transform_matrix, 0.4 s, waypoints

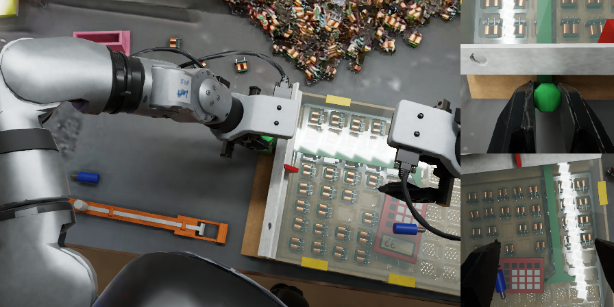R 312 -99 142, -11 48 -87, 98 21 -1, 79. L 286 54 49, 20 -54 -82, -95 -30 -3, 18. Camera 100 17 724, 20 11 -97, 47 -88 0
right matrix: -0.173 0.978 -0.114 0.312 0.853 0.206 0.479 -0.099 0.492 -0.015 -0.870 0.142; gripper: 0.079
left matrix: 0.230 -0.952 0.199 0.286 -0.783 -0.303 -0.544 0.054 0.579 -0.031 -0.815 0.049; gripper: 0.018

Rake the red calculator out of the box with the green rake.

right matrix: -0.174 0.978 -0.114 0.312 0.853 0.207 0.479 -0.098 0.492 -0.014 -0.871 0.142; gripper: 0.080
left matrix: 0.231 -0.956 0.181 0.279 -0.779 -0.293 -0.554 0.052 0.582 -0.013 -0.813 0.049; gripper: 0.000
